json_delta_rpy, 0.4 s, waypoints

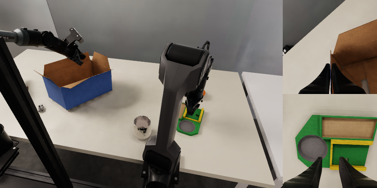R 287 -387 70, -2 0 -100, 98 -21 -2, 28. L 443 143 170, 68 -27 -68, -60 -74 -31, 3. Camera -316 -294 630, 75 15 -64, 20 -98 1

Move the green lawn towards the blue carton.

{"right": {"position": {"x": -0.2, "y": 0.0, "z": 0.0}}, "left": {"position": {"x": 17.9, "y": 56.2, "z": 2.0}, "rotation": {"roll": -20.8, "pitch": 15.2, "yaw": 7.9}, "grip": 0.00}}
